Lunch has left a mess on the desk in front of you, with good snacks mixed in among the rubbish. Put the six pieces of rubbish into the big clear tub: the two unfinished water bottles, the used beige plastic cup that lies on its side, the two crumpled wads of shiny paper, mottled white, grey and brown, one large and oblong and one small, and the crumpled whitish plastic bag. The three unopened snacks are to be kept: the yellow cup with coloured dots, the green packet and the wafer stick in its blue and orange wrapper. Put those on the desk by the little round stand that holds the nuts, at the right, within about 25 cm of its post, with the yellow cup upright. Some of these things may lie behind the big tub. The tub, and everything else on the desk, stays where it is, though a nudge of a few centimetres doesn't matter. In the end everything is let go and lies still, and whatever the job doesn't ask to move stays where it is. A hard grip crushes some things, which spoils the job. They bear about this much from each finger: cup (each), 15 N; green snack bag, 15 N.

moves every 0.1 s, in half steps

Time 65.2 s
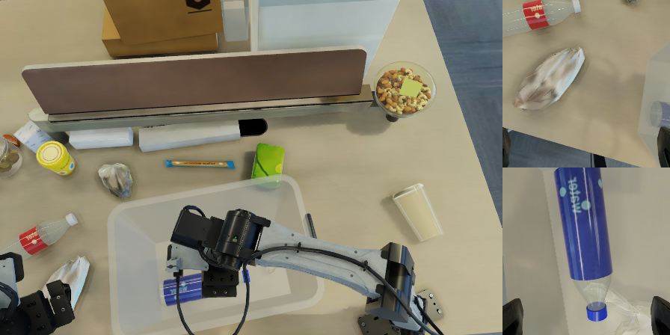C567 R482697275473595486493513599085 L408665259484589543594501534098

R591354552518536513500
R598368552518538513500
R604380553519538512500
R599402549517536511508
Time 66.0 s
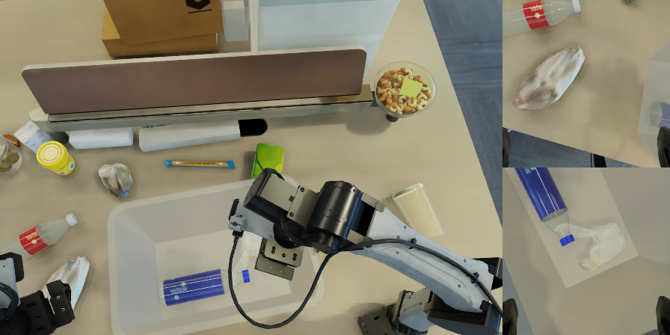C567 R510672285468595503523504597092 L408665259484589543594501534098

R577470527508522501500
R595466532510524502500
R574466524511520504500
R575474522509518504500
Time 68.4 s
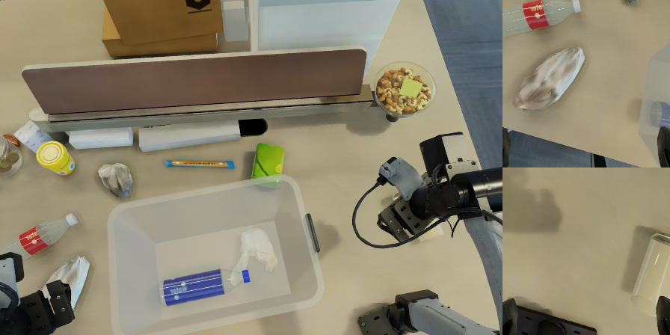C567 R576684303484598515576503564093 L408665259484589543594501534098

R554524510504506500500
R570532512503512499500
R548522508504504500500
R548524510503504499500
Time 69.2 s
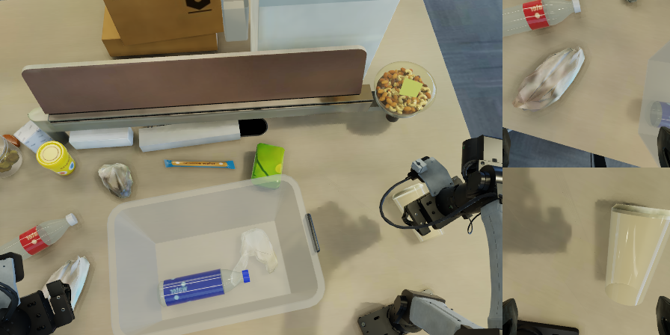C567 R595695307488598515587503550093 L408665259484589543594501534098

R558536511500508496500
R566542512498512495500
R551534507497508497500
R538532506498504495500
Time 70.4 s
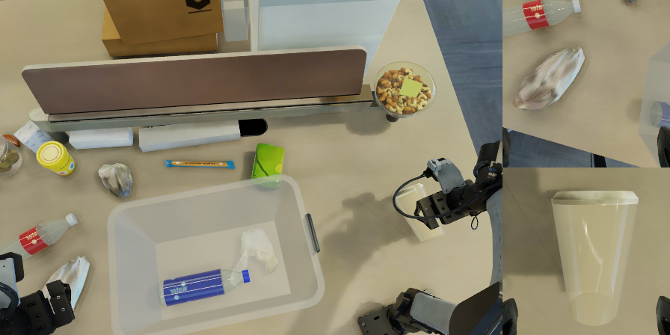C567 R609709312490598515592503539093 L408665259484589543594501534098

R519516501500502496500
R515512499
R512506496
R512504496
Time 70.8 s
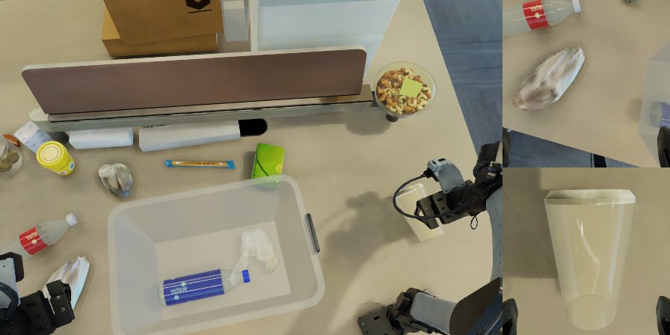C567 R609710312491598515592503538093 L408665259484589543594501534098

R511502498
R511502498
R511502498
R508502497
R505502498
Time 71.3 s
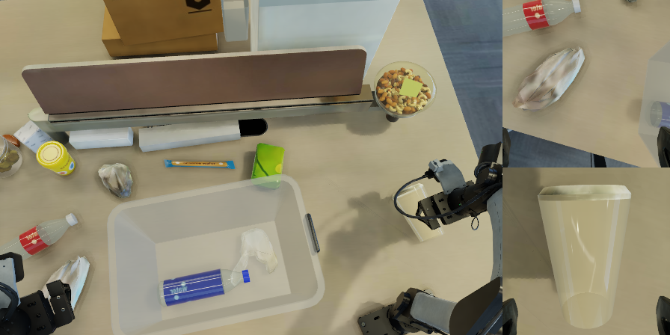C567 R610710312492599514593502538093 L408665259484589543594501534098

hold
hold
hold
hold
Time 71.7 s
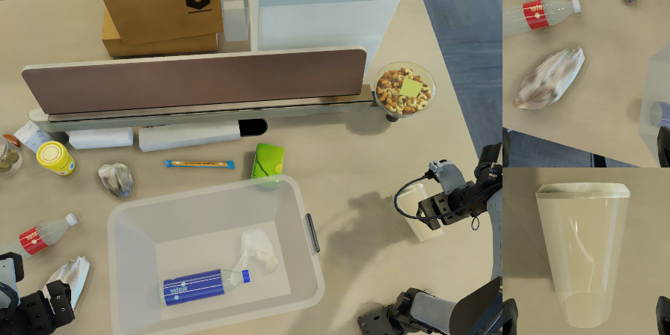C567 R611711312492599514592502538093 L408665259484589543594501534098

R494512498
R489526496498498499500
R488532498
R492532503
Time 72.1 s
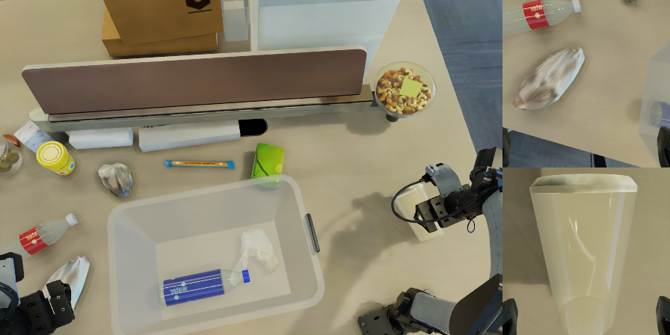C567 R611715311493599514592501538093 L408665259484589543594501534098

R492530510
R490530509499500502500
R488540508
R485546507
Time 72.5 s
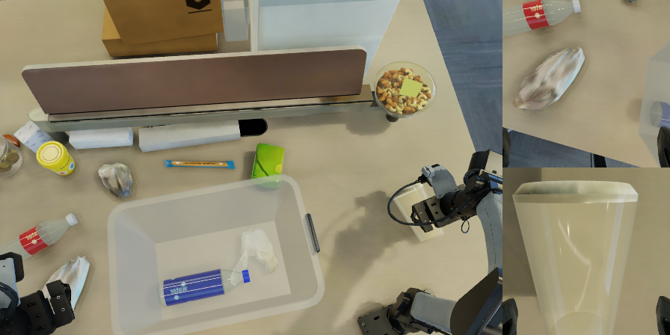C567 R611720313494598516592499539093 L408665259484589543594501534098

R483548504
R484540502
R486532503
R486526503
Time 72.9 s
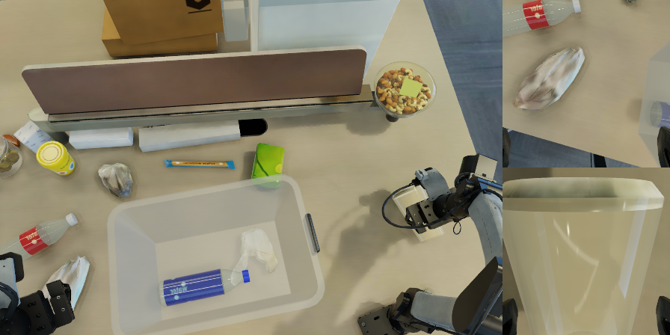C567 R610726314494599516592500539093 L408665259484589543594501534098

R486524503
R488522504
R489520502
R490518503497502501495
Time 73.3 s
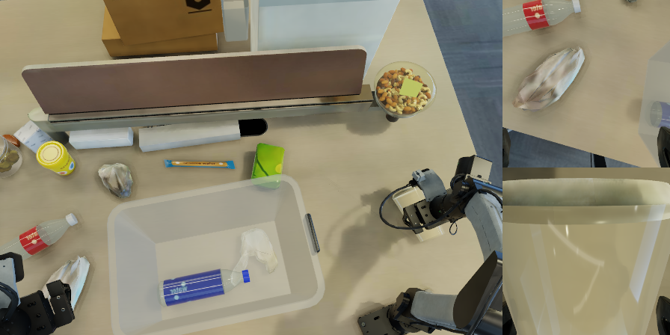C567 R610729314493599516592500539093 L408665259484589543594501534098

R494516504497502501495
R495510502497502501495
R493508502497500503495
R493506502497500503495
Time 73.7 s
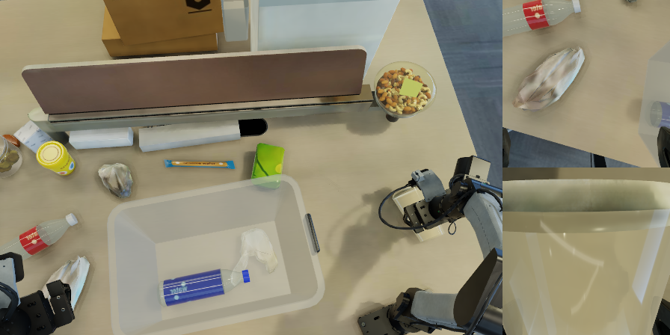C567 R610730314494599516592500539085 L408665259484589543594501534098

R493504502
R493504502
R493502502
R493502502
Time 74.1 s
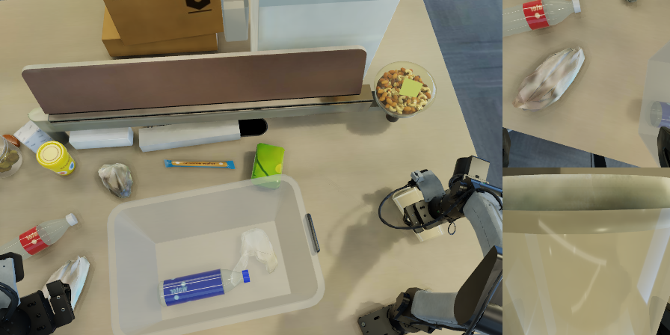C567 R610731314493599515592500539083 L408665259484589543594501534098

R495500502
R495498502
R497498503
R497498503
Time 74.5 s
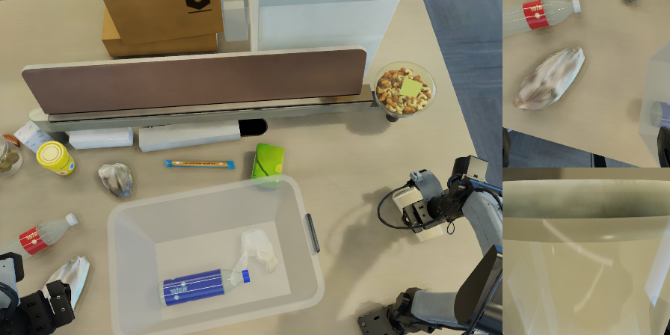C567 R609731314493599514592501539083 L408665259484589543594501534098

R499498504
R499496504
R499496502
R500496504
R500496504503500499495
R500496504503500499495
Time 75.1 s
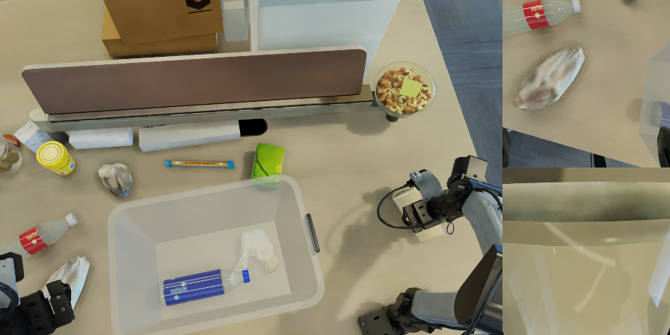C567 R609731314493599514592501539080 L408665259484589543594501534098

R501496503503500499495
R501496503500500500495
R501496503500500500495
R503496503503500499495
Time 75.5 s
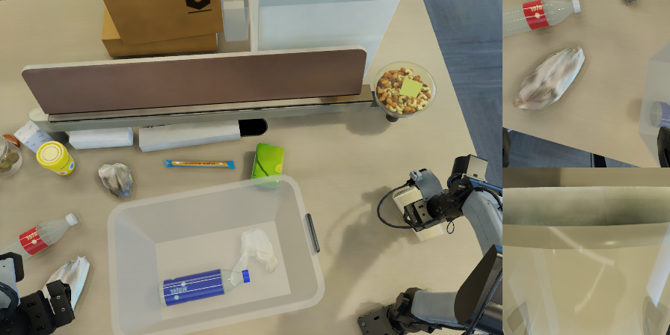C567 R609731315493599515592501539073 L408665259484589543594501534098

R502498501503500499495
R500500500500500500495
R499500497500500500495
R501500498500500500495
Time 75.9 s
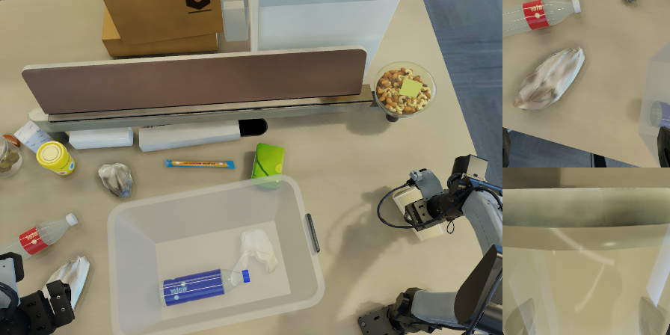C567 R609731315493599515592501539069 L408665259484589543594501534098

R500500500500500500495
R501500498500500500495
R501500498500500500508
hold
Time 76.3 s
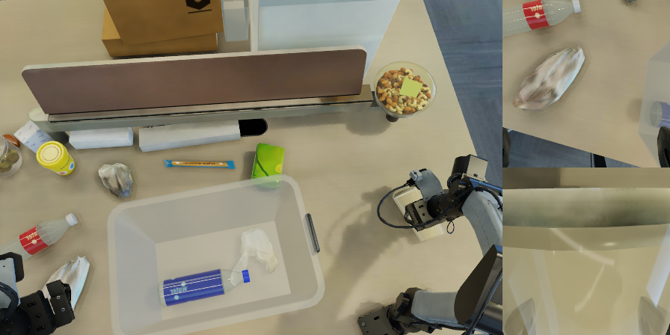C567 R609731315493599515592501539069 L408665259484589543594501534098

hold
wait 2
R502480507503500499500
R505458515508500497500
R504420523512502496500
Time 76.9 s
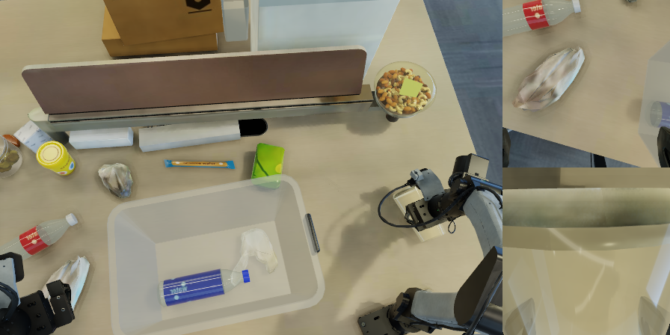C567 R609728314493599514592501539069 L408665259484589543594501534098

R501392526515502495500
R476378512513502501500
R453378499509504505500
R430386488507506509500
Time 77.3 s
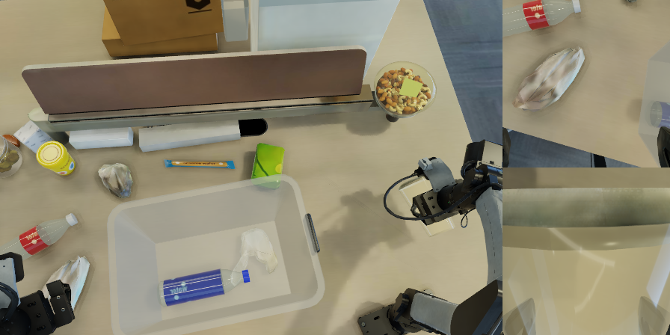C567 R606712314492598516592501539069 L408665259484589543594501534098

R418392484508508514500
R406400477505512515500
R400404475504514517500
R397410473504516519500
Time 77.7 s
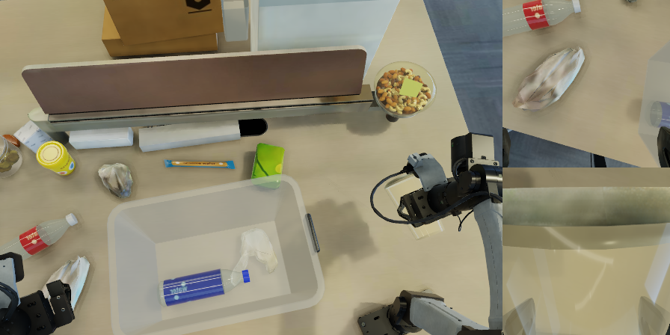C567 R588693308485597516592508539069 L408665259484589543594501534098

R396414471503518520500
R393418467501520520500
R391420467499520519500
R406432472500522517500
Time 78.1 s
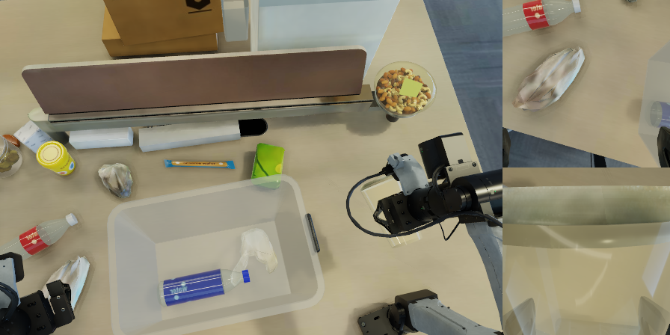C567 R570679301476596516591516538069 L408665259484589543594501534098

R421444476498522516500
R429452479495522513500
R453466488497518507500
R451472494498516506500
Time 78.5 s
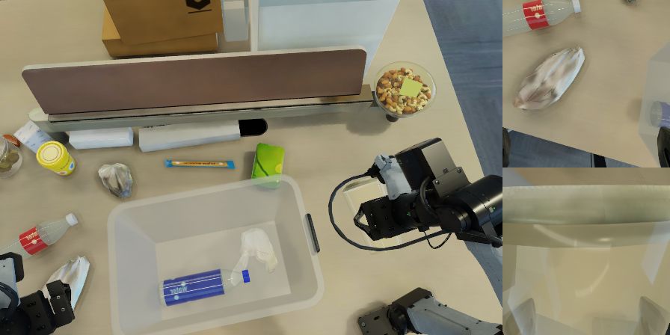C567 R559672297470594518591523535069 L408665259484589543594501534098

R443474491496514505500
R431466489498514506500
R455476495497516501500
R453480499500516500500
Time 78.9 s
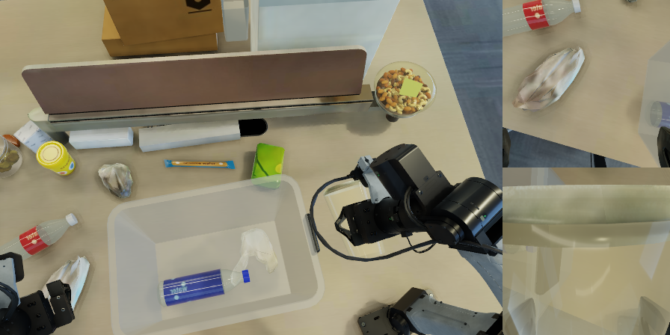C567 R547666293465592516590528533069 L408665259484589543594501534098

R445478498500514500500
R429474494502512501500
R450482502502514501500
R450488502503516499500
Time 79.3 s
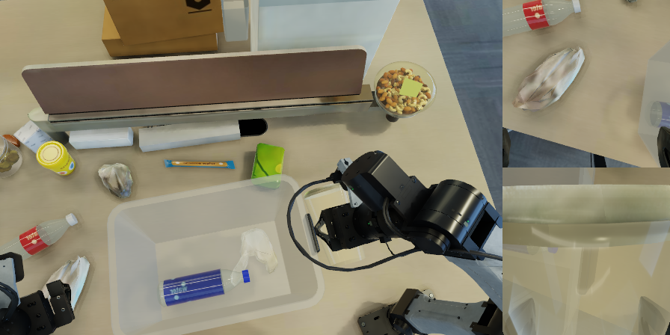C567 R537662290463592516590530532069 L408665259484589543594501534098

R439488502505514498500
R422486498505512498500
R444492506503512497500
R444502506504514495500
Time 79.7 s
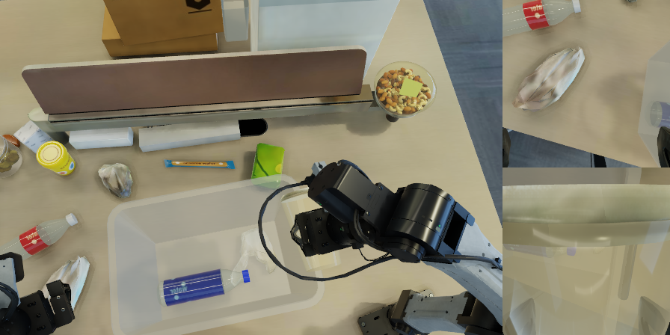C567 R526660287463591517590531531069 L408665259484589543594501534098

R437508504507512494500
R419512499507508492500
R441514508507510492500
R444526511509510488500
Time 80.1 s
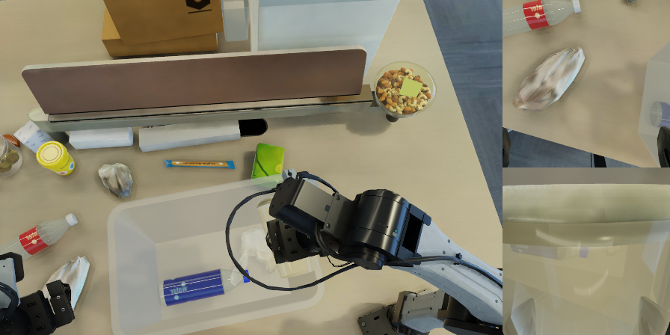C567 R516662285465592516591529531069 L408665259484589543594501534098

R443534510512508485500
R429546507511506483500
R446540512510506485500
R460550515512506481500
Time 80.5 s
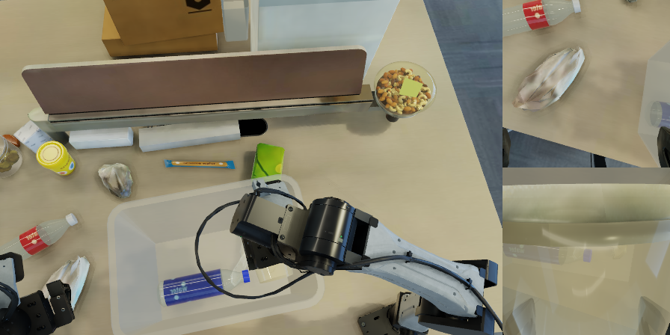C567 R507669284474595518593520531069 L408665259484589543594501534098

R466558515513504477500
R463572514513500473500
R472588517511500466500
R488592519512498464500
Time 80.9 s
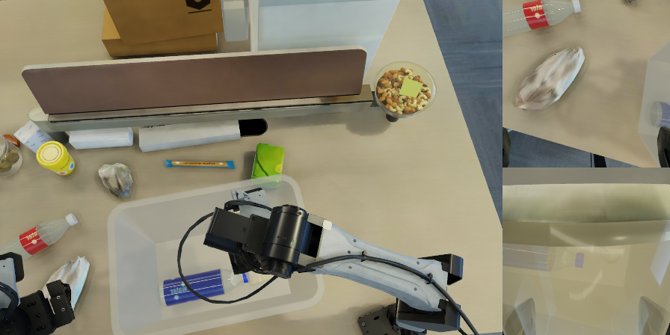C567 R502679284486597519594507532069 L408665259484589543594501534098

R501588520512498464500
R512594520512496464500
R517600522512494464500
R524604522511492461500
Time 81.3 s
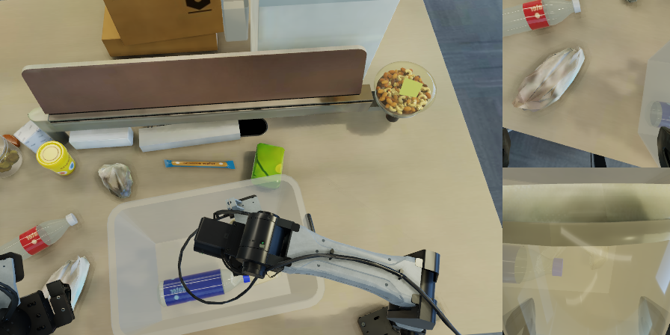C567 R504690285499598520594494533069 L408665259484589543594501534098

R516576519510492469500
R514576518511492472500
R517582517511494476500
R521592517510494474500
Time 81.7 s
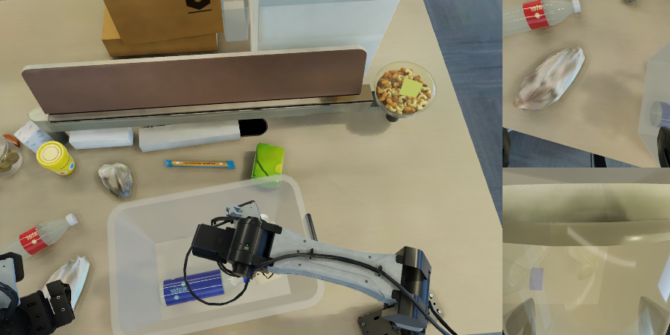C567 R506701286510597521592483534069 L408665259484589543594501534098

R520578514509494476500
R512568513510494480500
R508562514509494486500
R506560513509494488500
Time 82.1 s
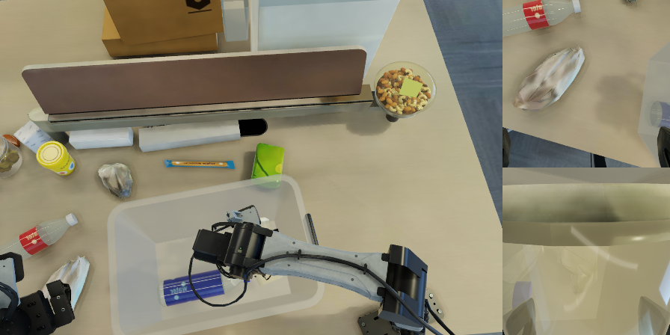C567 R507711287515596522591478535069 L408665259484589543594501534098

R509554510507494488500
R507548509507494488500
R507544509507496488500
R507542509507496488500
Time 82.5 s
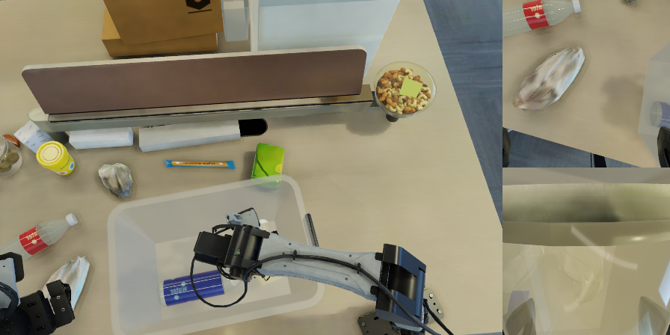C567 R507716287515596522591478535069 L408665259484589543594501534098

R509540510509496488500
R509540510509496488500
R509540510509496488500
R509534510507496488500
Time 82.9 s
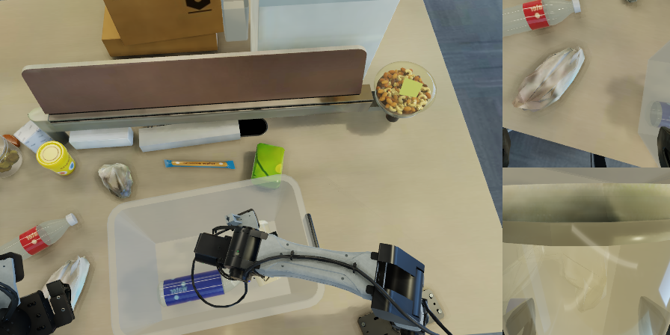C567 R507718287515596522591478535069 L408665259484589543594501534098

R510528508507496488500
R510524508506496490500
R510522508508496490500
R510522508508496490500
R508522507508496490500
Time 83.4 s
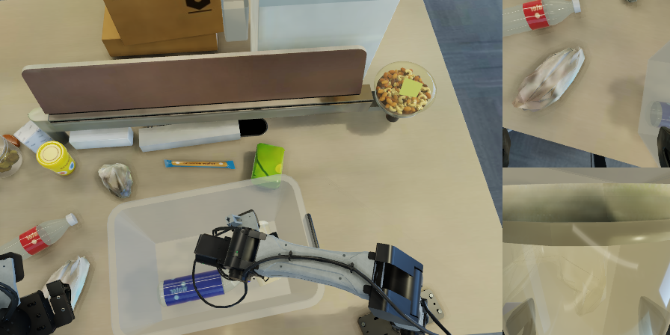C567 R507720287517596523590476535069 L408665259484589543594501534098

R506518507505496491500
R504512506505496493500
R503506503
hold
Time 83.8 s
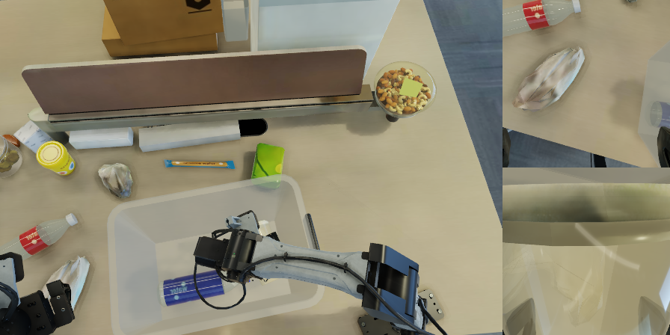C567 R508722288519595526589472536069 L408665259484589543594501534098

hold
R500500500499500502530
R500500500497500501529
R500498500498502499514
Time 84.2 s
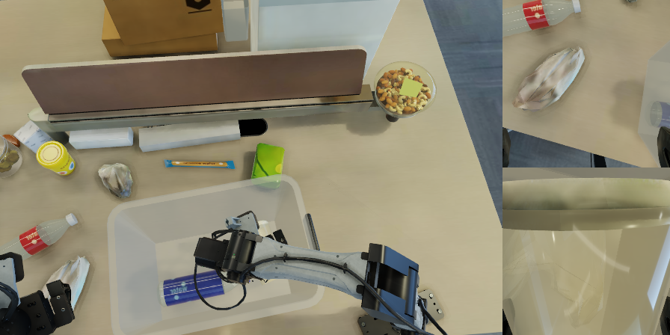C567 R508722288519595526589472537097 L408665259484589543594501534098

hold
R496498500
R496498500
R483478500500502506500
R472460500501502509500
R460426499501500513500
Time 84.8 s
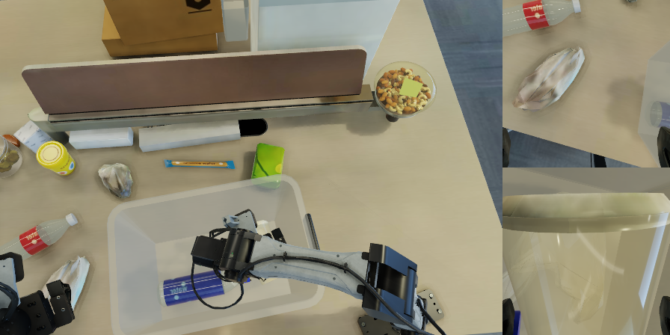C567 R506718288518595526589472537097 L408665259484589543594501534098

R455406495502500516500
R456386498503498520500
R461376500503496520500
R467374513503494527500
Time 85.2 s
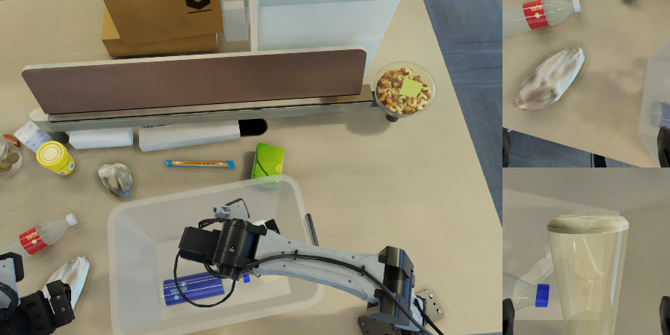C567 R500699289509595529591480537097 L408665259484589543594501534098

R465376523504490534500
R469386531505488538500
R474388539503490542500
R482390547504492545500
